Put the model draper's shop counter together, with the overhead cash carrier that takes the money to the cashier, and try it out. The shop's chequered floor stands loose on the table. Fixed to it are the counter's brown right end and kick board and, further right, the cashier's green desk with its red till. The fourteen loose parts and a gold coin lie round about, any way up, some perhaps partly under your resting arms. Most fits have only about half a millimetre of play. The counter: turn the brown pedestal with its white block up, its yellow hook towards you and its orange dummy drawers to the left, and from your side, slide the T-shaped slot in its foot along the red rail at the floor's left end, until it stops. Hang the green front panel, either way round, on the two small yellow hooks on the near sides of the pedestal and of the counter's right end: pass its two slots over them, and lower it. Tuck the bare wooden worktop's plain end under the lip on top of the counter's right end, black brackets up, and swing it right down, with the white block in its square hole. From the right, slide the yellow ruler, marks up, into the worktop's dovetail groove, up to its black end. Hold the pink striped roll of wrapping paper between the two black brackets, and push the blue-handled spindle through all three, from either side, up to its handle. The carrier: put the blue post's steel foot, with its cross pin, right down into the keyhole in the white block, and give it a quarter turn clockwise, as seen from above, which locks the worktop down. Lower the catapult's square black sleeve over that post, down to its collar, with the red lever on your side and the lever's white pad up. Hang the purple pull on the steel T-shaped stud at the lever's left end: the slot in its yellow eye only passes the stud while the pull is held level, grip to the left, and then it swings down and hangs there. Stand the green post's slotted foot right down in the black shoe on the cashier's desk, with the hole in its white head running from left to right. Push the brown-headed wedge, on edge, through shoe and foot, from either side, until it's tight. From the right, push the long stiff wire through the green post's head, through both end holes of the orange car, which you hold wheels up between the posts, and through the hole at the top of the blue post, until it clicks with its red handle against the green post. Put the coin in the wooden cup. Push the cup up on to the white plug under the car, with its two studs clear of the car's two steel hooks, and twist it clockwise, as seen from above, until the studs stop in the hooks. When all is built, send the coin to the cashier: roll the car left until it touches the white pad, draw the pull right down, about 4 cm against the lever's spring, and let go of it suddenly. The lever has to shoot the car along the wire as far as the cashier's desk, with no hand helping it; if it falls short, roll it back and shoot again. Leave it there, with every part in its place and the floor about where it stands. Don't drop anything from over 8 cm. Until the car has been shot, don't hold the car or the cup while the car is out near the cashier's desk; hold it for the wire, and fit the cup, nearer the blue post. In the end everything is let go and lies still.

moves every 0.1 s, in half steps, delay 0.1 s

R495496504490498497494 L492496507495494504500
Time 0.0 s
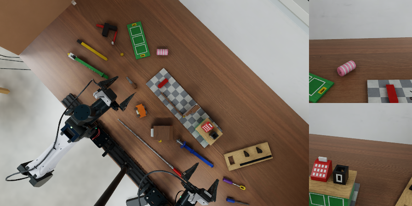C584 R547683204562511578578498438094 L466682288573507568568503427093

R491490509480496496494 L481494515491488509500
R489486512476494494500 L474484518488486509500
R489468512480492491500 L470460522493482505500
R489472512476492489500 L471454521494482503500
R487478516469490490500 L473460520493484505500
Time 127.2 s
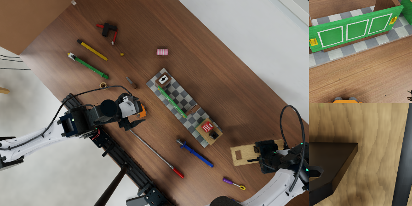C584 R606701222507599507515506401078 L481683265576562520536485408089

R411376614546530486490 L461400493430430474500
R403388609548530492490 L463400493429428471500
R390396602551530498490 L470406497429426471500
R382400597553528503490 L477412501430426474500
R370404589554526509490 L486414506428426473500
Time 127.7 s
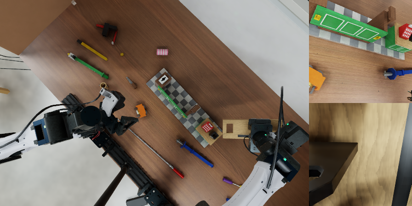C584 R590683247519592533504533406078 L472666261575562522562445445089

R363406581556522514490 L493416510429426471500
R357410568555520520490 L507416513430426469500
R352412559555518525490 L515412515432428466500
R347414547554514531490 L539410521432430461500
R341416537553510536490 L556412523433432459500
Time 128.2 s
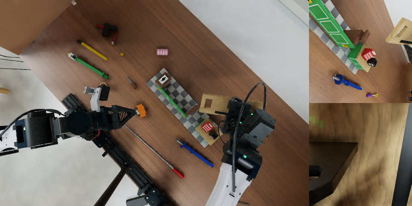C584 R564669266518577561491563423078 L473649261576559527561421501089

R341416521551508541490 L583420536446440457500
R339416508549504544490 L603428549457446458500
R344420495545500547490 L595478547470464475500
R351424486542496548490 L581522539478478490500
R377456484527492538490 L540528526488486498500
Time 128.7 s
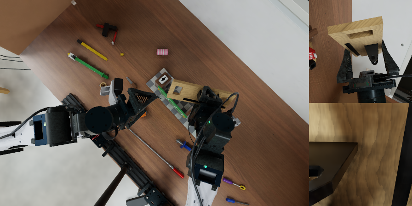C584 R533656274504555583474581447078 L493637267580549534535415540089

R401484485515490526490 L516528513492494502500
R441498487509494514490 L500512504
R469496486505496507490 L500508504
R485482485505498503490 L499510502
R488476484507498499490 L499510502
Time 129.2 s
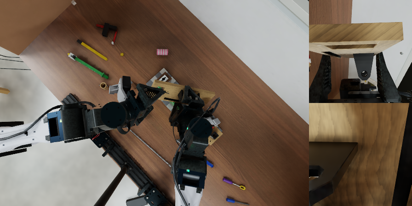C584 R519655275493550587465580451078 L497640269579551535533417545089

R490476485507498499490 L499506502
R490476485507498499490
R490480485507498499490
R491486491
R495496497
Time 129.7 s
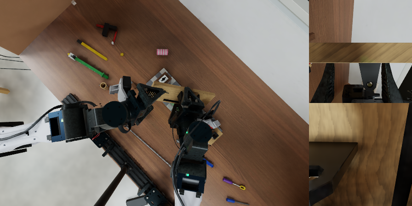C584 R518652273493547588465582454078 L497641269578551535534418546089

hold
R500506500
hold
hold
hold
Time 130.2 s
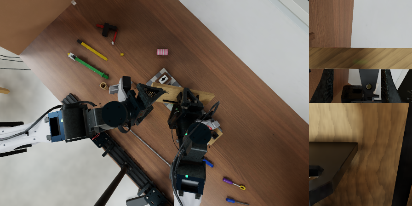C584 R518652273492547588465581454078 L496641269578551535533418546089

hold
L519512508502502501500
L535522515
L536530513503504504500
L533536511502504508500
L529532509501504507500
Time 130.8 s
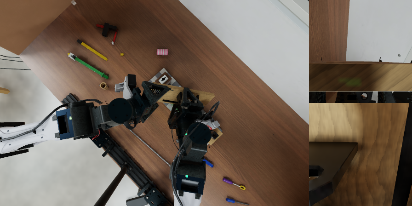C584 R518652273492547588465582454078 L501644272579550536532417545089

L527524510
L523524508
L518520505
L518518505
L518518505500500504500
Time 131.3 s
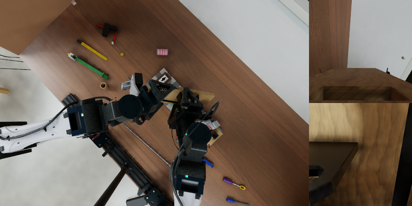C584 R518652273492547588465582454078 L505646273579550535532417546089

L517520507
L517522507
L512518507
L509516505
L506512501
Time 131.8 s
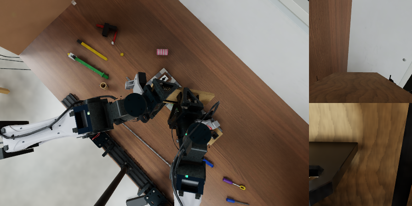C584 R518652273492547588465582454078 L507648274579550536532417546089

L506510501
L506510501
L504510500
L504508500
L503506499
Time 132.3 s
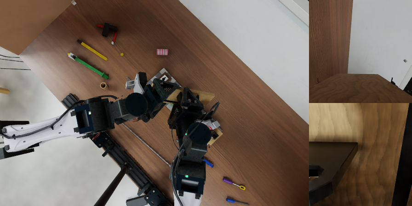C584 R518652273493547588465582454078 L508649275578551535533418546089

L503504499
hold
hold
hold
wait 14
L500500500500498500460
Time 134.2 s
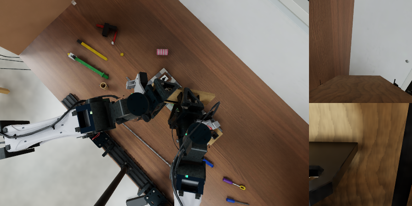C584 R518652273493547588465582454078 L508649275578552535534418546089

L500500500500498500460
L501498503500498500460
L501498503500498500460
L501498503500500500460
hold
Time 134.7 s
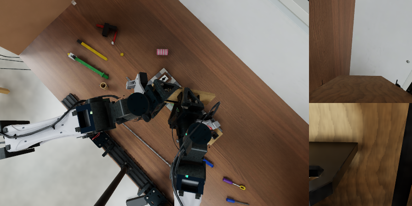C584 R518652273493547588465582454078 L508650274578552535534418546083

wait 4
R496498500
R496498500
hold
R497498501 L500498500501500498514
R497498501 L500498500501500498510
R497498501 L500498500500500500509
R499496502
R499496502
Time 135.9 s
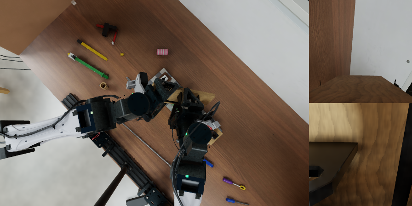C584 R518653273493547588465581454078 L508650274578552535534418546092

R499496502
R499496502 L479464489499498493500
R499496502 L459432475500496487500
R502496501 L452426476501494485500
R514498503499508497490 L454428480502494483500
R527500501500514496490 L461450488501494489500
R527504501498514495490 L468458492501496489500
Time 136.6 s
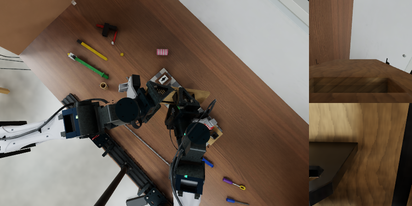C584 R514651273486546588466581452078 L502642271579550535533417546092

R525506500498512495490 L472476494501496494500
R521504500497510496490 L475490496498496499500
R516504500499508497490 L476498494499498502500
R511502501 L478498495499498502500
R504502500 L478498495
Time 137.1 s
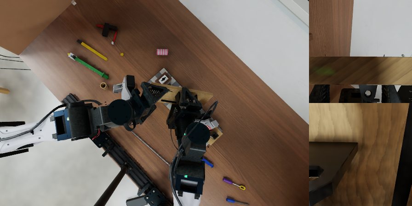C584 R517652273492547588466582454078 L499642270578552535534418546092

L482496495
L484496496
L487500495
L488502496
L488502496
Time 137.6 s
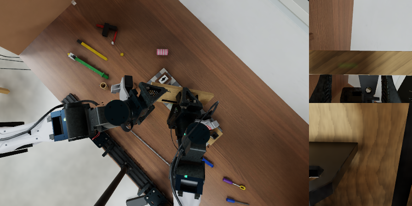C584 R517652273492547588465582454078 L498641270578551535534418546092

L488502496
L489504499
L493508501
L497510501
L500508500
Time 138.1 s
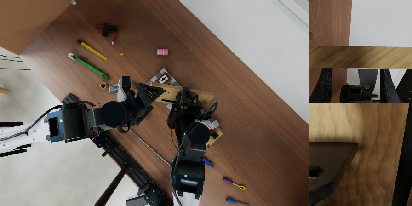C584 R517652273492546588465582454078 L496641269579550536532417546092

L500504500
hold
hold
hold
hold
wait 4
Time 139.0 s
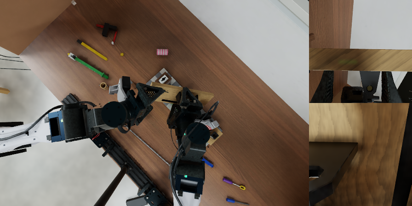C584 R517652273492547588465582454078 L496641269578551536533417546092

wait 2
L516526509499502506500
L529546518499504511500
L536556522499506511500
L532548520500506509500
L533538515499506506500
R500492500 L530526512
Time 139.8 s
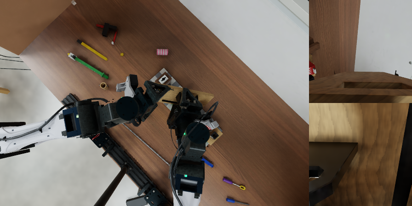C584 R517653273493547588465581453078 L501649273576555536536419546092

R499492502 L531524510
R499492502 L525520509499502502500
R499492502 L524504506500502496500
R499492502 L524486506500502491500
R499492502 L518486505499502493500
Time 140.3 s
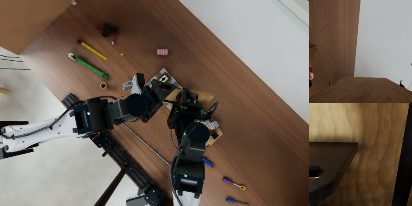C584 R517653273493547588465581453078 L506651274576554536536419546092

R500492500 L512488502
R500492500 L510486503
R500494500 L510486503
R500494500 L510486503
R500494500 L510486503
R500494500 L507486504
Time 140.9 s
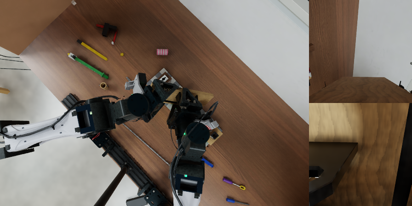C584 R517653273492547588465581453078 L507651274577554535536419546092

R500494500 L505484503
R500494500 L503484504
R500496500 L503488504
L502492501
L502494501
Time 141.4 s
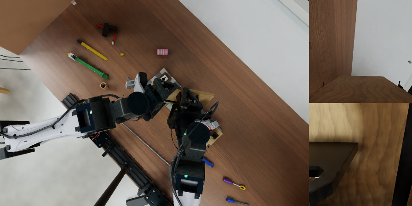C584 R517652273493547588465582454078 L507650275578553534535419546092

L502494501
hold
hold
hold
hold
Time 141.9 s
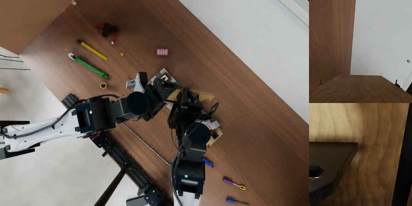C584 R518652273493546588465582454078 L508649275578552534535418546092

L499500502502498501460
L500500500502498501460
R496502500 L498502499502500501460
R496502500 L498502499502500501460
R496502500 L497502501502500501460
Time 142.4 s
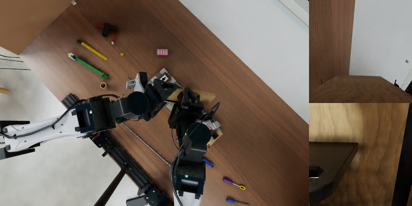C584 R518652273494546588465582455078 L508649275578552534534418547082

R496502500
R496502500
R496502500
R496502500
R496502500
R496502500
R496502500
R496502500
R496502500
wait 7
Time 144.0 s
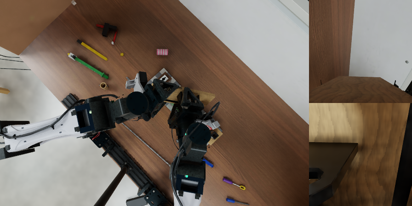C584 R518652273493546588465582455078 L508649275578552535534418546081

hold
L501502498
L501502498
L502504496
L502502496
hold
R500502500500500500516
R500500500500500500516
R500502500500500500514
R512502499 L503498499496498498460
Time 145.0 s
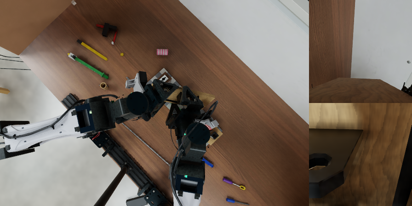C584 R516652273490546588466582454092 L507650275577552536535418544079

R516504500498508499500 L503498499495498497460
R516504500498508499500 L503498499495498497460
R515504501498508499500
R513502500498506499500
R527496480496508498500
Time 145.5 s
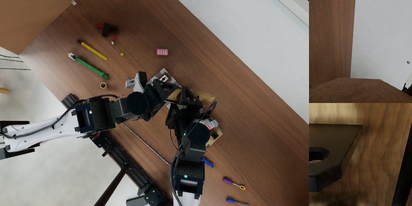C584 R516652273490546588466582454092 L507650275577552536534418546079

R534490462497508496500
R529484468500506496500
R519484465
R509500466
R509506466
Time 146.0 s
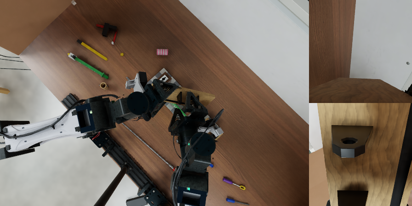C584 R519647267493546589466583455092 L507650275577553536534418547079

R506510476
R496506473496498503500
R487502466495496504500
R488504471497496505500
R494508486
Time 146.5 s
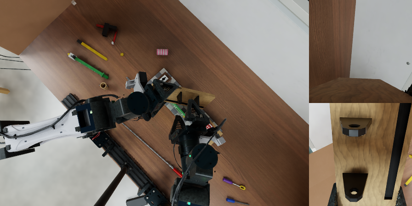C584 R518642260494544589466583457092 L507650275577553536534418547079

R496522495495498504500
R497530501493498505500
R497528501493498505500
R497528501493498505500
R499524502494498503500
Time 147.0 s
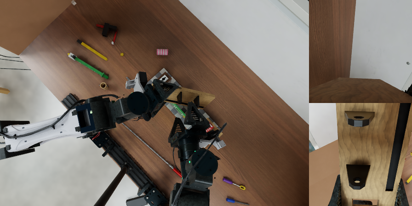C584 R518643259493544589466583456092 L507650275577553535534418547079

R499518502
R501512503
R501510503
R503508504
R503508504
